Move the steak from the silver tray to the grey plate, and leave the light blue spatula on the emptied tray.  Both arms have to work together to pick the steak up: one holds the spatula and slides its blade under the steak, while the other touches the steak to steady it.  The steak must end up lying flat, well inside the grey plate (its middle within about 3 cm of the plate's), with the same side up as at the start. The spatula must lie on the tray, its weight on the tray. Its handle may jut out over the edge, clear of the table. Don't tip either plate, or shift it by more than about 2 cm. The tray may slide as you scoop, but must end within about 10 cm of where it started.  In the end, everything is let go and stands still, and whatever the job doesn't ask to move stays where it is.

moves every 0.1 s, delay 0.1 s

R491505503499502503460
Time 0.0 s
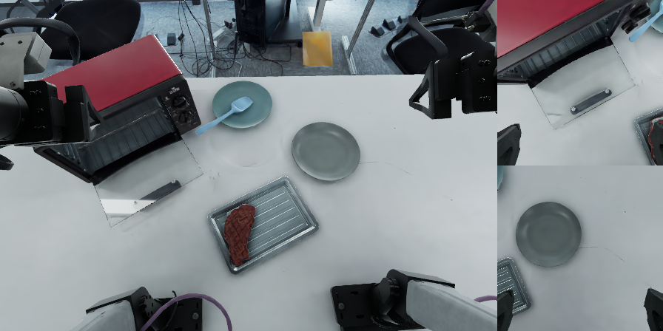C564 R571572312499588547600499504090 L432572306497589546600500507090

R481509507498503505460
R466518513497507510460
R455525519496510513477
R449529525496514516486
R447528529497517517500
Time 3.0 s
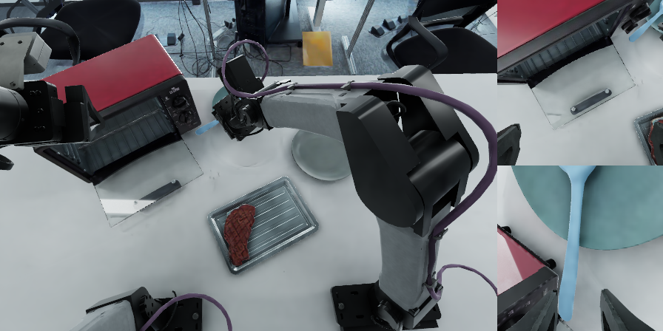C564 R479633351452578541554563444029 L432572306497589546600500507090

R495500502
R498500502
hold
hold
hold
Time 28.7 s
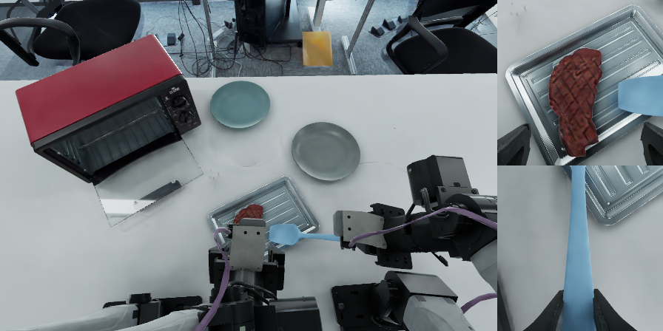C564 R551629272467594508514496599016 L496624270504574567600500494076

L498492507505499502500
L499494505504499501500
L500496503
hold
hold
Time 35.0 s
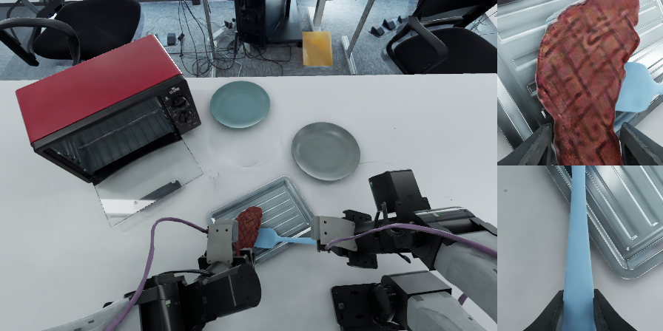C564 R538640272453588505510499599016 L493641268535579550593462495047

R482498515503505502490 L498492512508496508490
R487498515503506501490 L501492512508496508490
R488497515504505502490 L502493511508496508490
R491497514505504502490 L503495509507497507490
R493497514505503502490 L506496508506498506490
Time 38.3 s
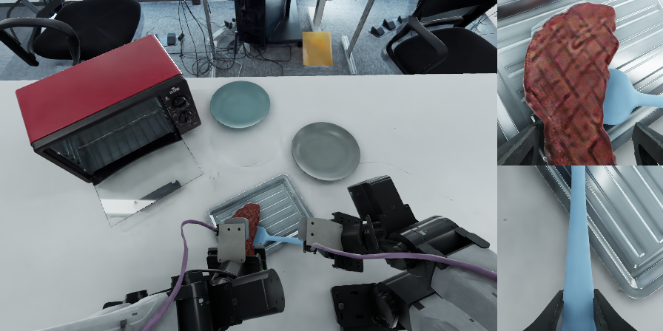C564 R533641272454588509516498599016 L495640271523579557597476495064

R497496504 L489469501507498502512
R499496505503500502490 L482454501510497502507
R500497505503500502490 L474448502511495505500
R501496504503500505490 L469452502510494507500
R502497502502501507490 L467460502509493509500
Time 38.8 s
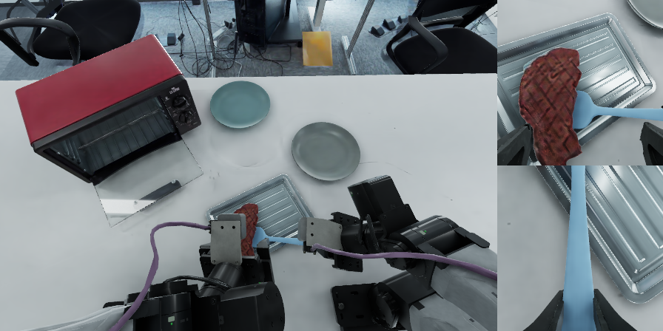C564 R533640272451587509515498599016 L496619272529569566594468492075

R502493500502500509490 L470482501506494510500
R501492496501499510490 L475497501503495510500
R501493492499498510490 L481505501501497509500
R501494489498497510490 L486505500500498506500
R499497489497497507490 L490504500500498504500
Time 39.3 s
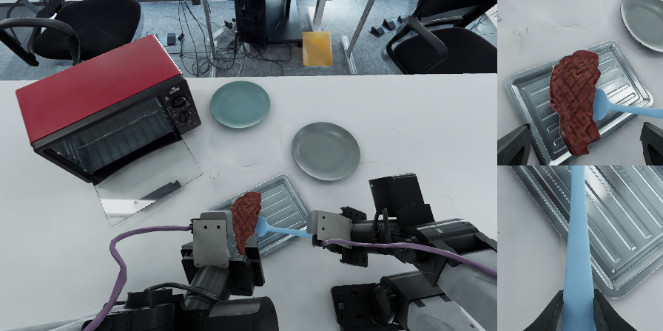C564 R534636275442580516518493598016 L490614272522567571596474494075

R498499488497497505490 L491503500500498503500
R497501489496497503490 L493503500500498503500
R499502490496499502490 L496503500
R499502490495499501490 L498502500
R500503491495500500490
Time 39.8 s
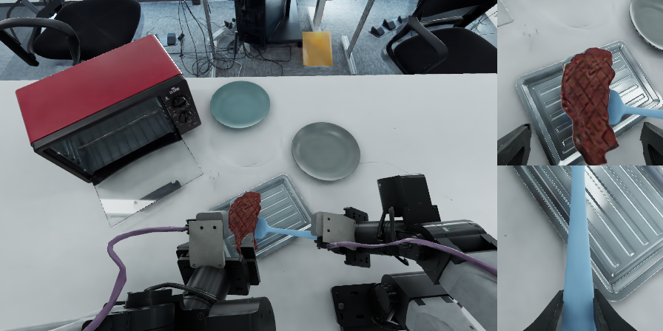C564 R534635274438577515515493599016 L488614272519567571597477496075

R500503492496500500490
R500502494497500500490
R500502496
R500502497
R500501498
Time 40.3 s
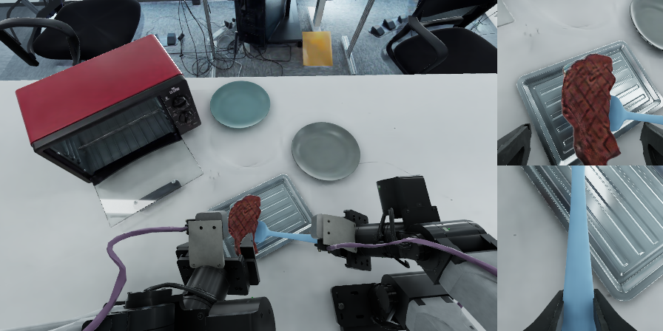C564 R534635273438578513515496599016 L488614272519567571597477496075

R500501499
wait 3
L491493505498500501500
L482485511497500502500
R503498503499503500490 L468475518494500504500
R506495507499506501490 L460468521492502506500
R510489513499510502490 L457467520490505509500
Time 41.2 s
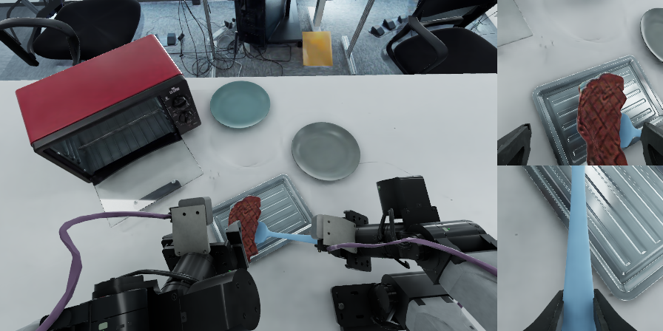C564 R534636273439578513517497598016 L479606279514568572597475505075

R512483518499512502490 L458470518488509511500
R516478523500515502490 L463473516486513511500
R519476525501518503490 L467471516486515509500
R524480522501521502490 L472470517487518507500
R526485519500522502490 L475470519488519506500
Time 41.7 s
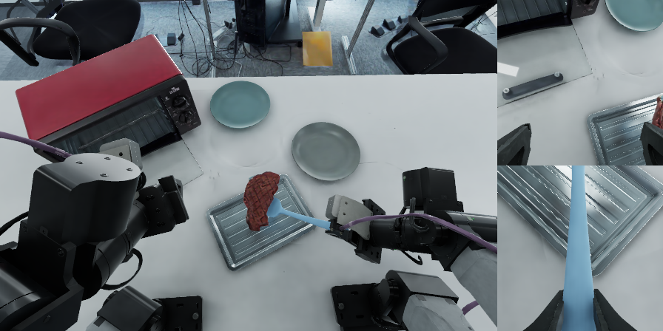C564 R542631280441577526541500591016 L456592290499577563598487518075

R527488518500522501490 L474468521489518505500
R527489518501523500490 L473466522491516504500
R526489520501523499490 L471464524492514503500
R526489522501524499490 L469465523492512503500
R527491523500524496490 L474470519493511502500
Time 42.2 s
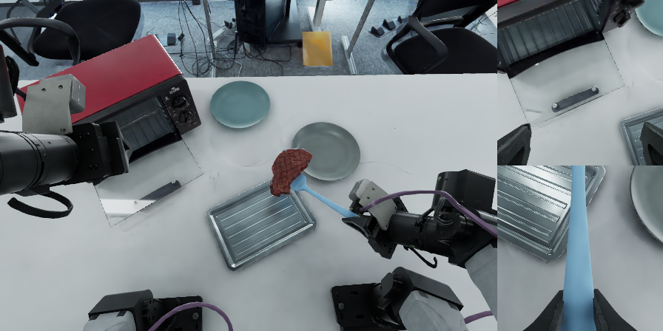C564 R551629285449576541565503576016 L438578302494586551599498515075

R528493523499525493490 L479474515495510501500
R528496521497524490490 L492486506496509499500
R529497520496524488490 L501494501498507498500
R527497519496522487490 L508499498499506497500
R527496520497521486490 L507498500501504497500
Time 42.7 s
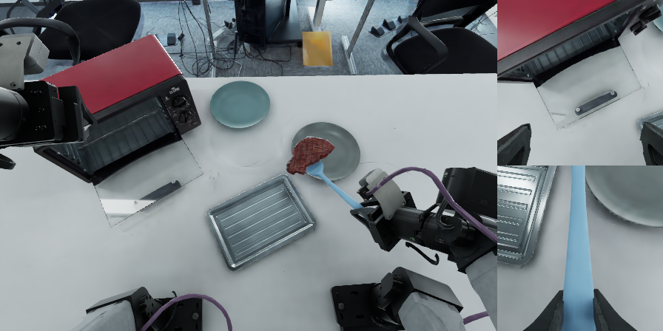C564 R556630288463582545582505557016 L431572305494589545599502510075

R525494521499519487490 L507497502502504497500
R524493521500517488490 L506496503503503497500
R521492519502513490490 L505496503502503497500
R518490518504509492490 L504497502502502498500
R516489517506507493490 L502497502
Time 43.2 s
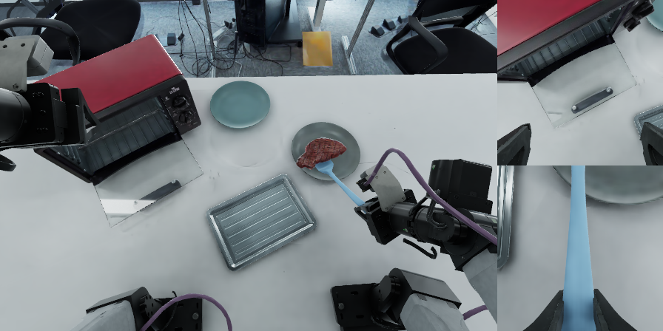C564 R559632289475587542589504545016 L433572306497589546600500507075

R514488517507505493490
R513488517507504493490
R513488517507503493490
R511489515506503494490
R507492510505502496490
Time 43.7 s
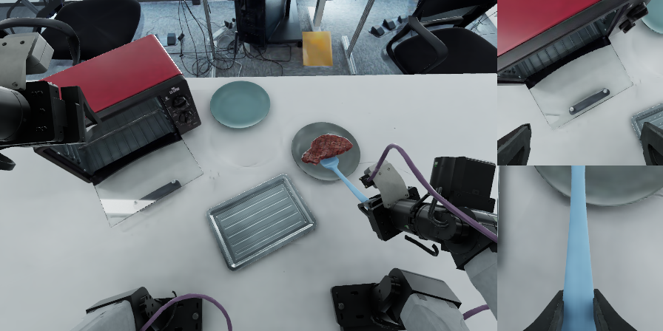C564 R562630292480587546591499542016 L433572306498589546600499506075

R503496505502501498490
hold
hold
hold
hold
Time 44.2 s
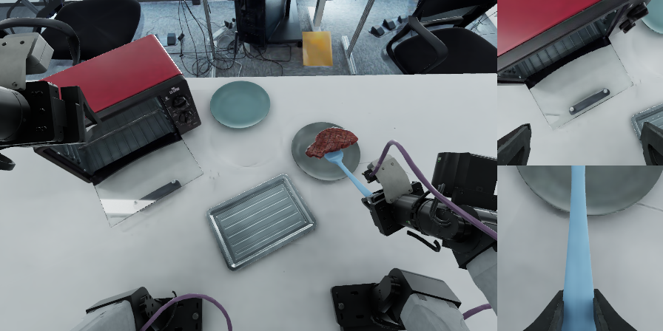C564 R563629293482586547591496541016 L433572306498589546600499506075

R499500501497500499490
R499500502493500497490
R500500504489500495490
R501502503486502494490
R502500501484503493490
R502497498482503492490
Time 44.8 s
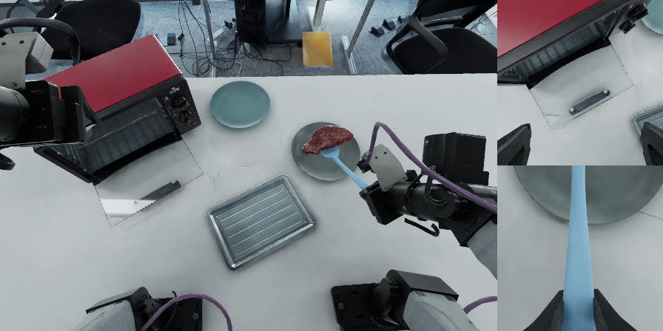C564 R562628297486591538590496544016 L433572306498588547600499506075

R502492497483503492490
R502491496482503492490
R501492493481503493490
R501492491480503493490
R501492491480503493490
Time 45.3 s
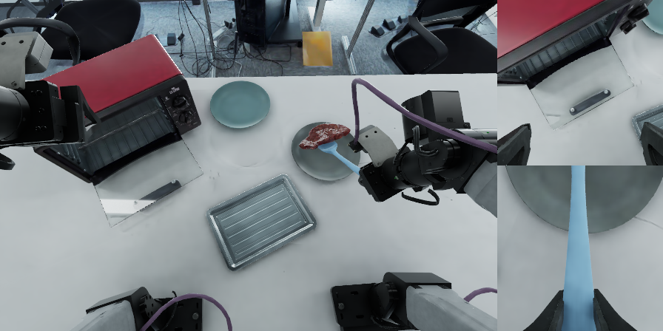C564 R560622303493597524590495544016 L433572306498588547600499506075

R501491490480503492490
R501492490480502492490
R501492489480502492490
R501493489480502492490
R501493489479502491490
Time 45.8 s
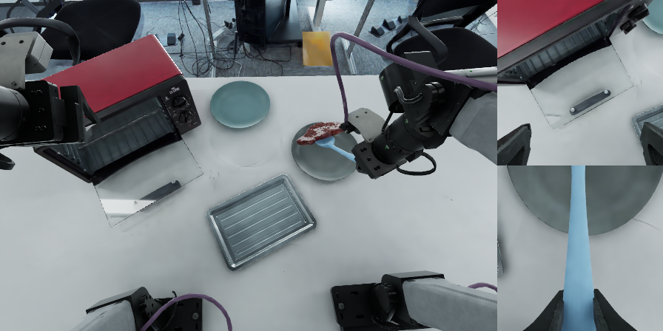C564 R558616308500600509590496544016 L433572306498588547600499506076

R501493489479502491490
R502493488479502491490
R505496483483501493490
R507499479486501495490
R508501477489501496490
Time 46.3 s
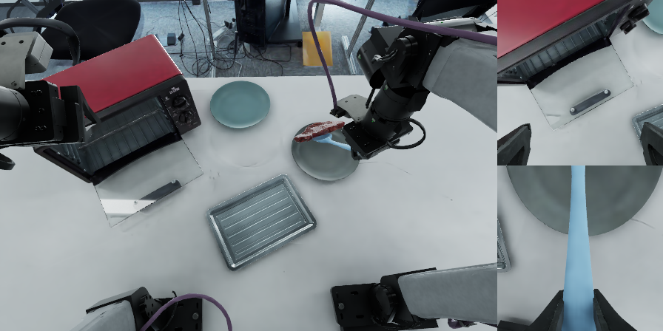C564 R556613311505600497590497543016 L433572306498588547600499506076

R507501479490500496490
R506501482491500496490
R506502483492500497490
R505502486493500497490
R504502489494500498490
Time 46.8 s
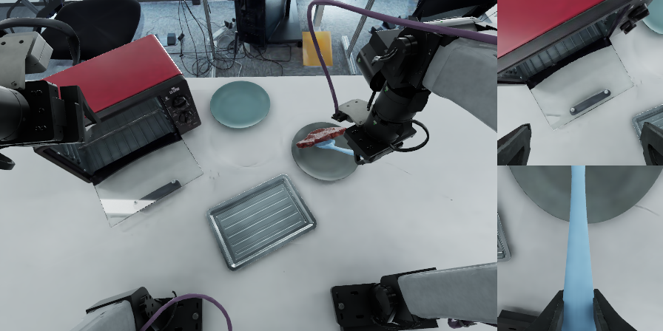C564 R557613308507599492590497543016 L433572306498588547600499506076

R503502493496500499490
R501502496
R500501498
hold
hold
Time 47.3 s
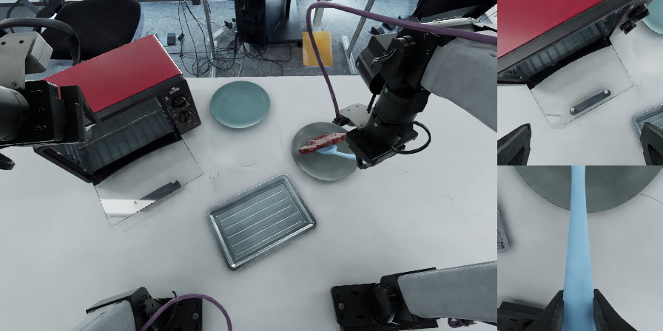C564 R558613306508599488590497543016 L433572306498588547600499506076

hold
R503501494
R506501488
R509499481499500500490
R510493478
R512488474501499500490
R513485469
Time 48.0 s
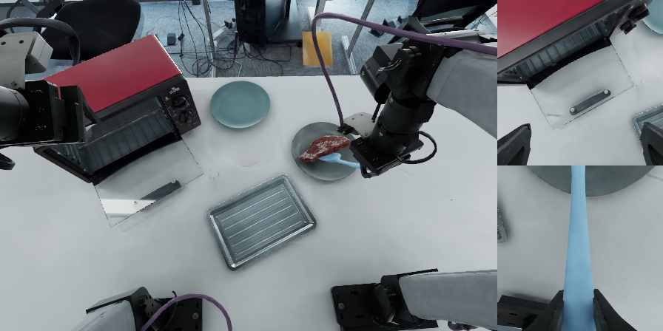C564 R560613300508599487591498542016 L433572306498588547600499506076

R514480463502498503490
R514475458505498506490
R507479462510492510490
R497486468512486512490
R485499478511479514490
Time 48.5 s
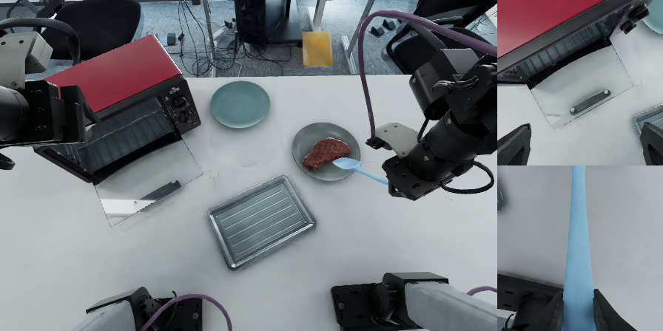C564 R566605286504600498590497542016 L433572306498588547600499506076

R479507488510475515490
R475511495510473515490
R474512501512473515490
R472511506513473515490
R470511508514473516490
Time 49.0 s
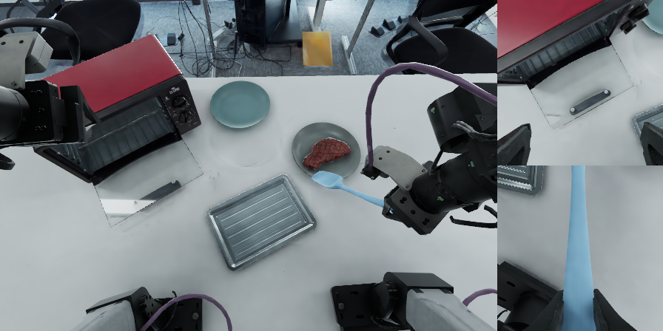C564 R560610280489599504575505566016 L433572306498588547600499506076

R468511511515473516490
R465511513516472516490
R462509515516472516490
R461509518517472516490
R458508520517473516490
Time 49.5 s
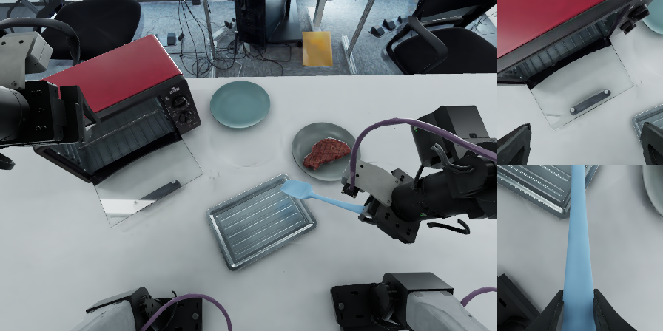C564 R550616282473596509551506586016 L433572306498588547600499506076

R456509521517473517490
R453508523517473517490
R451507524517474518490
R449509525518475518490
R449512525518476518490
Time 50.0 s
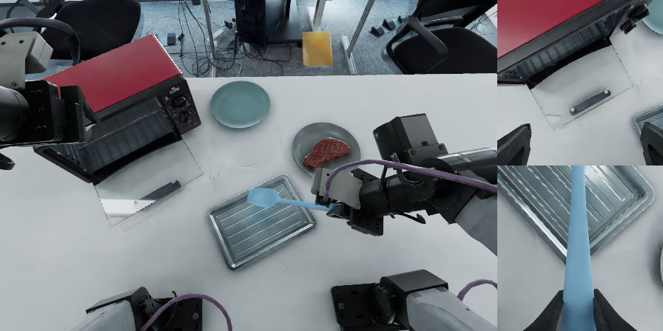C564 R536623287457590510522500598016 L433572306498588547600499506076

R460520520515481516490
R471525516512486514490
R482526513510492512490
R486524510509494511490
R489521509508495511490
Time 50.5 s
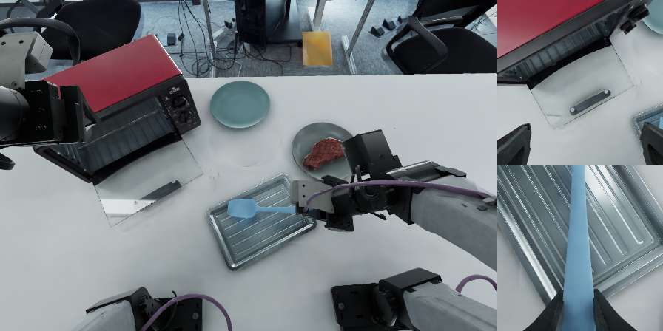C564 R529637288448585507508497600016 L433572306498588547600499506076

R490520508507496511490
R492516506505497510490
R492513504504497509490
R493507502503497508490
R495507499501497506490
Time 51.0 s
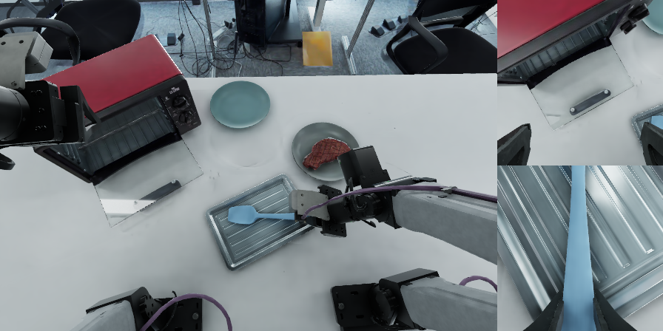C564 R528646287443582506508498600016 L433572306498588547600499506076

R497504498501498504525
R497502498501498503525
R499502498502498502521
R501503497
R501503496
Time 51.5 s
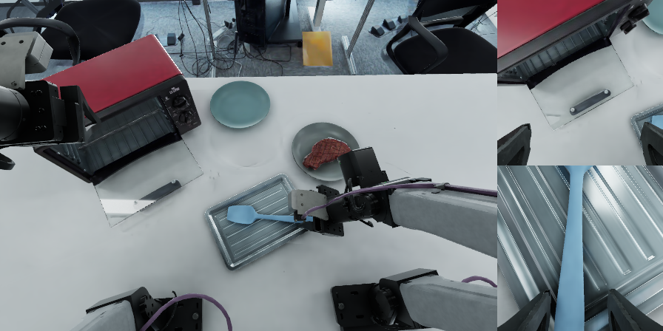C564 R527646288440580506507498600039 L433572306498588547600499506076

R501503496
R501491496
R501479496
R501460497
R499445501
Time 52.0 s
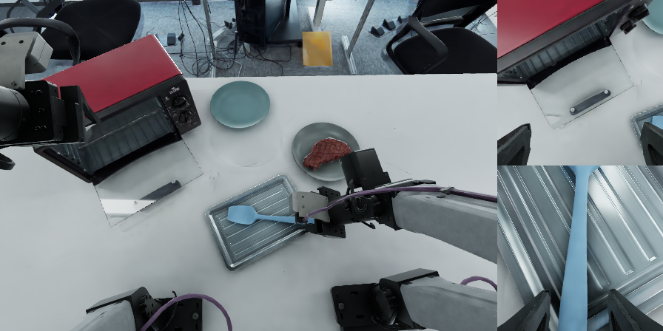C564 R527643286441580505505498600039 L433572306498588547600499506076

R498444503
R499451498
R501472492495500500500
R501484492495500500500
R500491495
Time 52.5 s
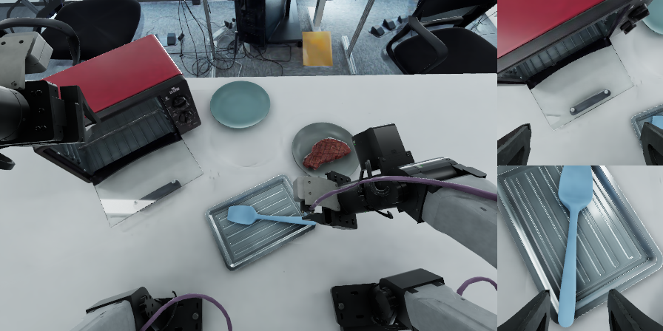C564 R527628287441580505505498600039 L433572306498588547600499506076

R498491501
R498490505
R497489506503500502500
R497490506503500502500
R498493504502500502500
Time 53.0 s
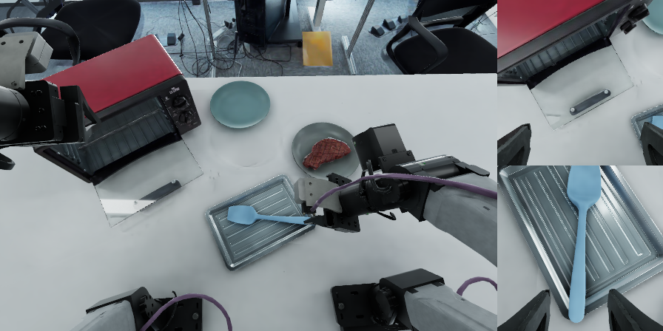C564 R528627287441580504506499600039 L433572306498588547600499506076

R498496502
R498498500
R498498500
R498498500
R498499500
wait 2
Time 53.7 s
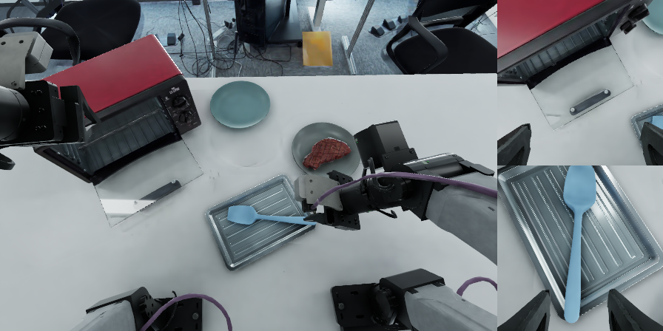C564 R527626287440580505506498600039 L433572306498588547600499506076

hold
hold
hold
hold
hold
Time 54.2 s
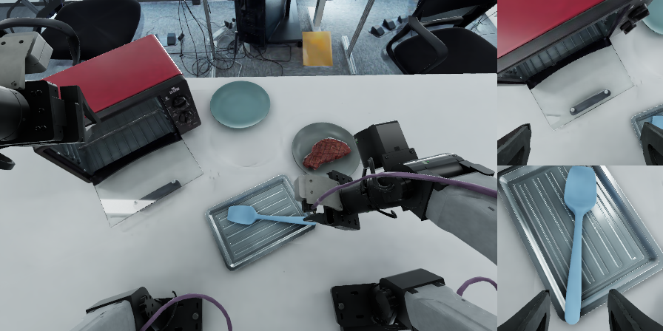C564 R527626287440580505505498600039 L433572306498588547600499506076

hold
hold
hold
hold
hold
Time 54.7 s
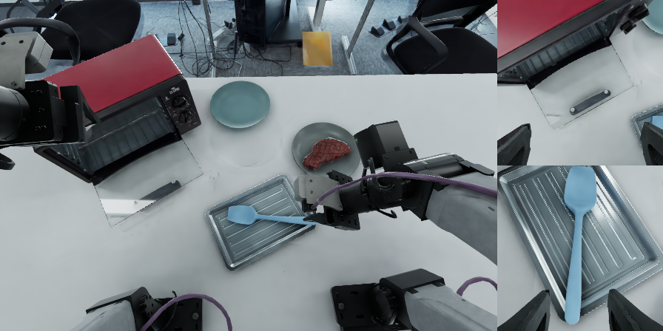C564 R527626287440580505505498600039 L433572306498588547600499506076

hold
hold
hold
hold
hold
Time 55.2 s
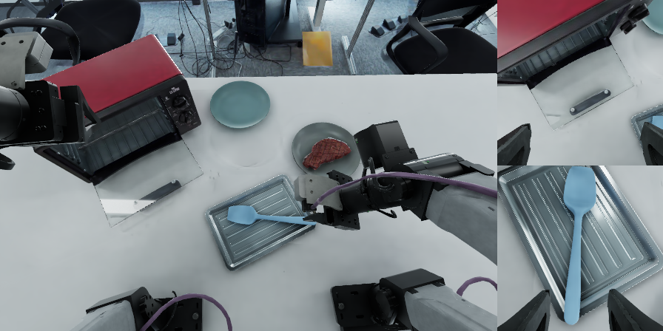C564 R527625287440580505505498600039 L433572306498588547600499506076

done
